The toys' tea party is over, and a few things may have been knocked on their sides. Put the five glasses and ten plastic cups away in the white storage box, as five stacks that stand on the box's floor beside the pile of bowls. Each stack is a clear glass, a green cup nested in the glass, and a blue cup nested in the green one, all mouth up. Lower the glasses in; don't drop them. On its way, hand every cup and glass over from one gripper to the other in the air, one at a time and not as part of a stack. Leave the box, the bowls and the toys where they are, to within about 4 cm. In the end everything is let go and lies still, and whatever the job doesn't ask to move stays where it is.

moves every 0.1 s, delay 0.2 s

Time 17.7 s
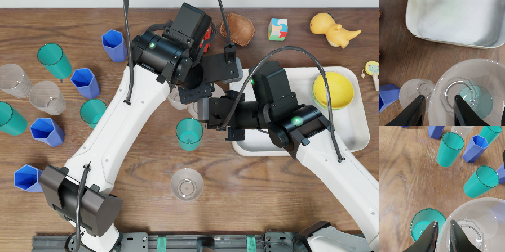C571 R509667310420557518501472596012 L514661327540589522520515403025

R499496500 L474472494506501499500
R500496501 L472477493506502499500
R500496501 L471485492505503499500
R510500510499504500490 L474501492502503500513
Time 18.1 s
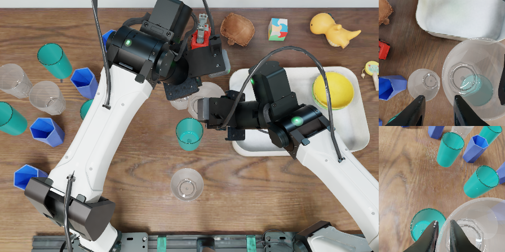C571 R509667310420557518501472596012 L508654327542587525523517404025

R521504520496508498490 L481515491498504501513
R529507529494512497490 L490523492496505501507
R532509534494513497490 L493531494495504502500
R532509533494513496490 L495535494495503502500
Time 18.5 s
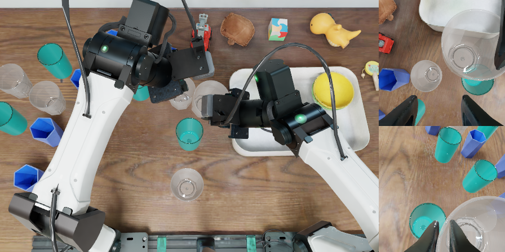C571 R513668313422559519505475597011 L501654325543586526523517404038

R531509531494512496490 L496534493494503502500
R531509531494512496490 L496534493494503502500
R533509532494513496490 L496535494494503502500
R532510531494513495490 L496537494493503502500
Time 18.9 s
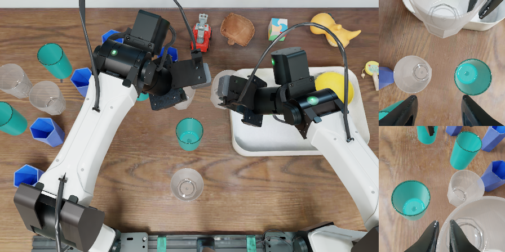C571 R523672322427564525517482597011 L500666324543588519521510403038

R533511532494513495490 L496539495492503502500
R532511530494513495490 L497541496492503503500
R531511528494512496490 L497542496492503503500
R521508519496509497490 L497532496493502503500
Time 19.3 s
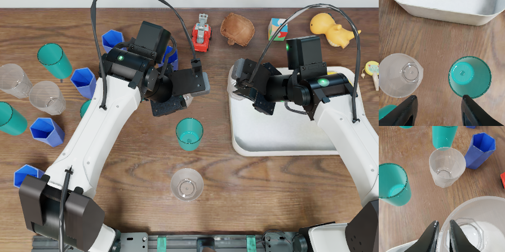C571 R533675331434569529529488595011 L501675323543589513520505402038

R517510516497507498490 L498528495495502502500
R514511513496507498490 L500526496496503502500
R515513514496507498490 L500528494495503502500
R514511512497507498490 L501525495495503502500
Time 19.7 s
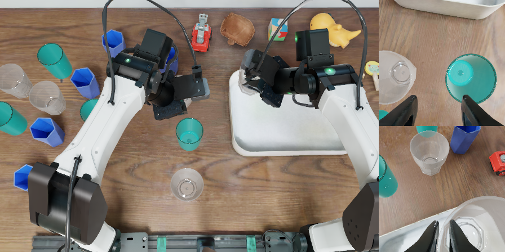C571 R539678336438572531536490593011 L501683323542590510520501402038

R511510509498505499490 L500523495496502502500
R508510508499504500490 L500520496497502502500
R506512506499503500490 L501520495496502502500
R505515503497503500490 L501519495496502502500
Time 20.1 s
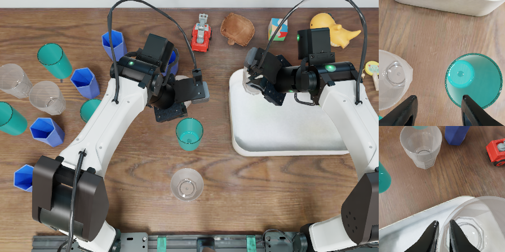C571 R541680339440574532539491592011 L501688323542590508519500402038

R506518500496503500490 L502520494496502502500
R506519499496503500490 L502519494497502502500
R506518498495503500490 L501516493496502502500
R505515498495503500490 L501514493496502503500
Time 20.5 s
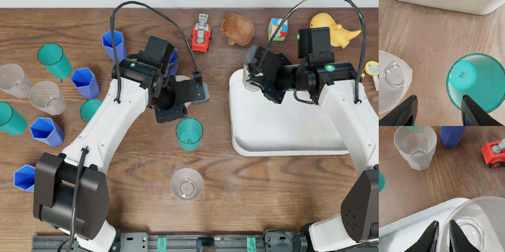C571 R541681340440573534539489591011 L501690323542590508519500402038

R505513499496503500490 L500513494496502502500
R505513499496503500490 L500512494496502502500
R505513499496503500490 L500512494497502502500
R505513498496503500490 L500512494497502502500
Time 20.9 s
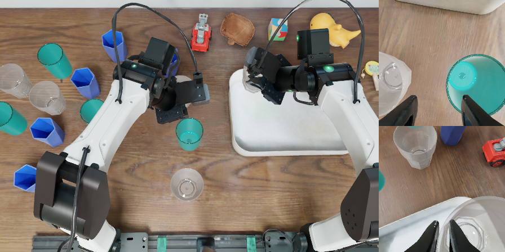C571 R542682340440573534539490591011 L502691323542590508519500402038

R505511498496503500490 L500510494497502502500
R504506499 L500506497
R502502501 L499503498
L499501498
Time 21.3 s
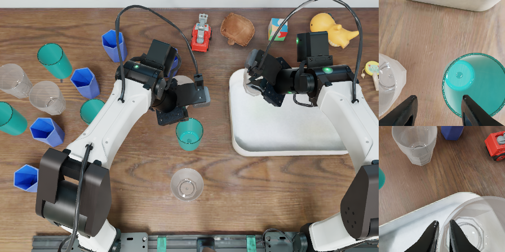C571 R543685340441574533541493591011 L502693322542591505518497402038

hold
hold
hold
hold
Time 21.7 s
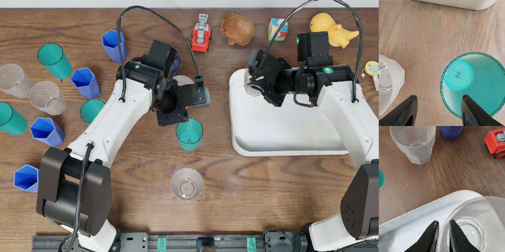C571 R543685340441574533542493591011 L502694322541591504518497402038

hold
R495501502499499498490 L502509499
R491502504498499497490 L505519498
R491500505 L507523498
R492494505 L508522499
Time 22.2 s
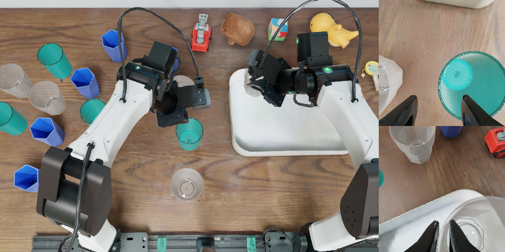C571 R543686340442575532542494590011 L502695321541591504517497401038

R492505503 L507519501
R492520503 L507517503
R492522500 L505512503500497500500
R493534493497499500490 L502506502499497500500
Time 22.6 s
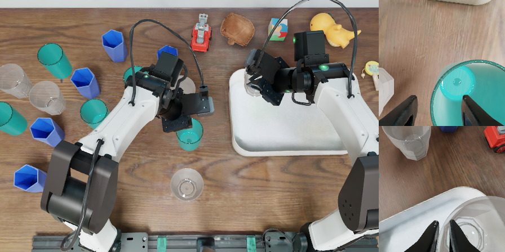C571 R543689342443576533543493590011 L505703320541591504515497401038

R493537494 L501502502
R493527494 L501500504
R493528492497498499490 L501500504
R493527494 L501500504
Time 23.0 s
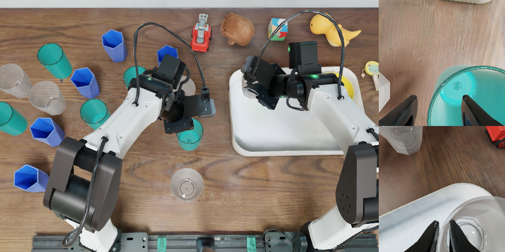C571 R543699343443575534544492590011 L505705320541591504515497401038

R493519496 L501499504501498500462
R493513493497498500490 L501498504501498500462
R493503495 L500498503501499500486
R493500497 L501497502501500499495
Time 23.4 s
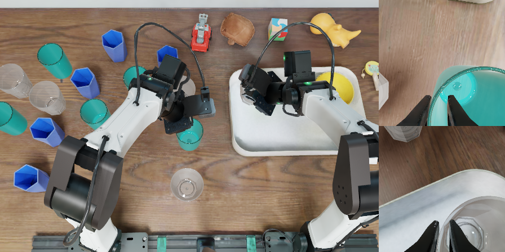C571 R543707342444576533544493590011 L505705320540591503517496402011

R493500497 L501497502501500499495
R492500497 L501497502501500499495
R493500497 L500485502
R494500498 L500472502
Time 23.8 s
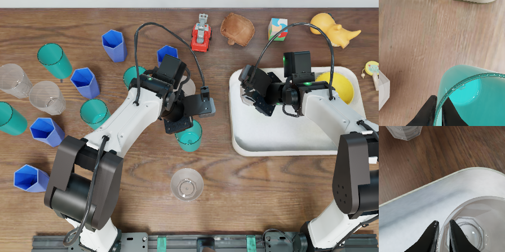C571 R543707342444576533544493590011 L505705321540592504518497402007

R498500499500499500514 L501458504
R499500499500500500514 L502449506504500498495
R499500499500500500512 L502444506505500498495
L501456505505500497495
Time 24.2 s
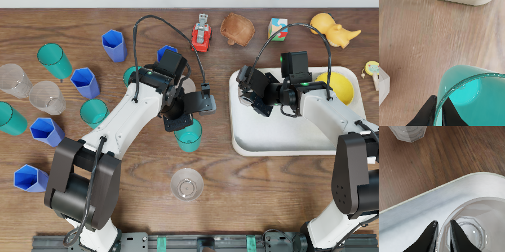C571 R542707341443576532542494590018 L505700320539592501518493402007

L501454505506500497495
L499451501504500498495
R501501500 L500443502505500498495
L501452504506500497495
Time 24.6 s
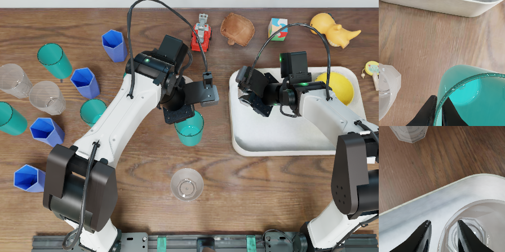C571 R541707341443576532542494591024 L505689321538592500518493402007

R508488497 L500469503506500497495
R513477495 L498483500504500498495
R514470497 L498486498503500498495
R514461504506500500500 L498486498503500498495
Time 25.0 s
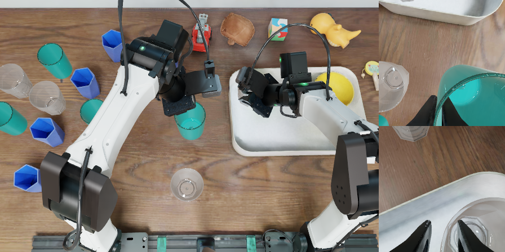C571 R542708339443577529542497591024 L506679322539592502518495402007

R512460506507500500500 L498486498503500498495
R510463505507500500500 L498486498503500499495
R509467505507499500500 L498487498
R509471505507499500500 L499489500
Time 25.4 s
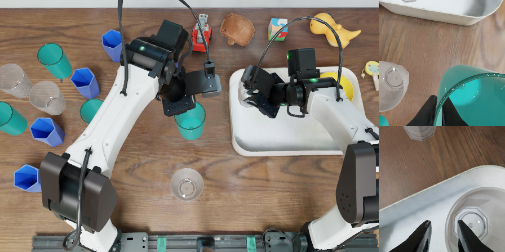C571 R544702337444578527543499590024 L506679322539592503518495402007

R509473505507500500500 L499494501
R508475505506500500500
R508474504506500500500
R508474505506500500500
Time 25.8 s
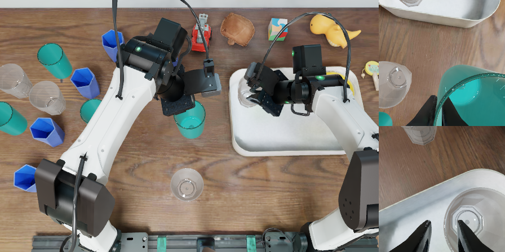C571 R545697337443578528542498591024 L506675321540591505518497402007

R508475505506500500500
R507478506506500500500
R507481505506500500500
R506483505506500500500
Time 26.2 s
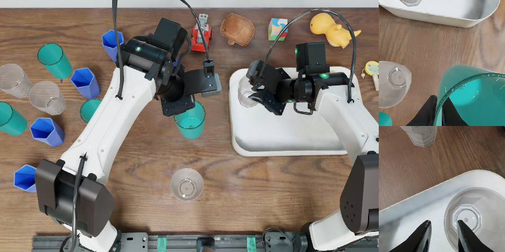C571 R546695337443577528543499590024 L506675321540591505518497402007

R506483504506500500500
R506483504505500500500
R506484504505500500500
R505486504505499500500
R502491503503499500500
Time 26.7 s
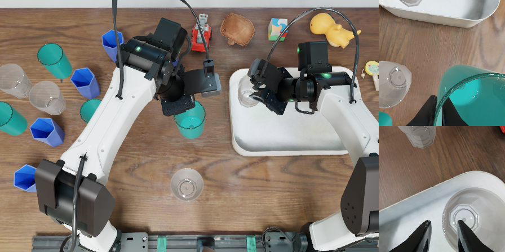C571 R546693337443577529543497590024 L506675321540591505518497402007

R501497501
hold
hold
hold
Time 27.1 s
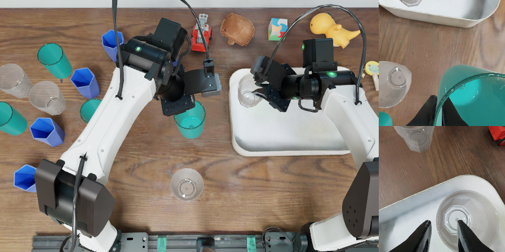C571 R547690338443576532542494591024 L506675321540591505518497402007

R492491492502502503500 L503498502499496498495
R484480484505504506500 L505495505498491497495
R478473476507505509500 L507492506497487496495
R479482476502505508500 L507493506497488496495
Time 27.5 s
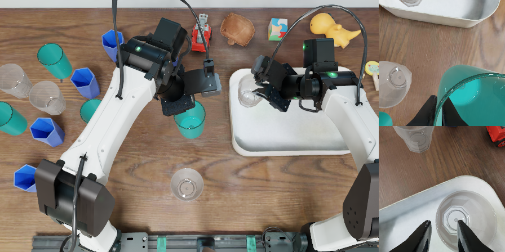C571 R547687338443574534543491590024 L506675321540591505518497402007

R477488474500505509500 L508494507496486495495
R477490474499506510500 L509493508495485494495
R475485470500507511500 L510491509495483494495
R482489478499507509500 L509494507495487495495
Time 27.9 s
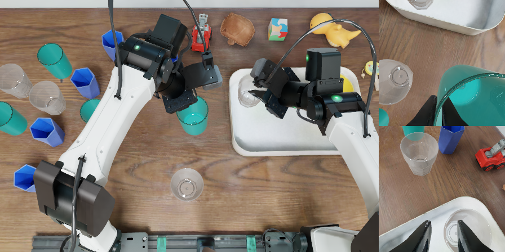C571 R542677332438564545547484587024 L507672323542590508529495405007

R483491479499508508540 L509496507495486495495
R483493478499509508540 L511497507494486494495
R481490475499509509540 L512497507494485494495
R487493482499509507529 L511498506495487495495
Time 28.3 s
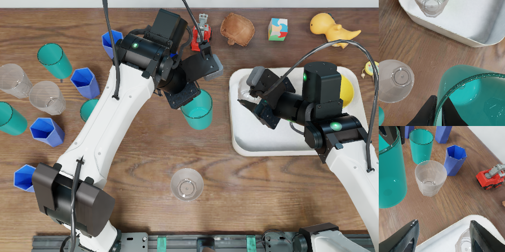C571 R535668325433554552551483584055 L508669326544589513542492409007

R490497487498509507518 L511499505495488496495
R492503489497509505500 L510499504495489496495
R492503489497508505500 L509499505496490496495
R493502492497507504500 L508501505496492497495
